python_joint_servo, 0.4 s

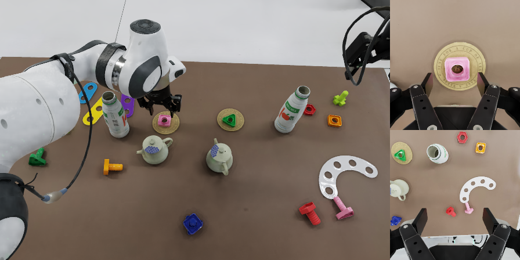R joints 3 -3 1 -95 -1 94 8, 544 -355 362, 3 -1 -100, -5 -100 1, 88. L joints -25 34 -4 -87 2 120 -19, 644 129 55, -1 0 -100, -11 -99 0, 68. Camera 167 0 762, 51 2 -86, 4 -100 0
right.servo_j([0.056, -0.054, 0.019, -1.666, -0.016, 1.639, 0.148])
right.gripper.move(0.088)
left.servo_j([-0.429, 0.595, -0.064, -1.518, 0.036, 2.099, -0.329])
left.gripper.move(0.068)

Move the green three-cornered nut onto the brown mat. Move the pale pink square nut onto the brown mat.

left.servo_j([-0.434, 0.595, -0.066, -1.527, 0.040, 2.118, -0.352])
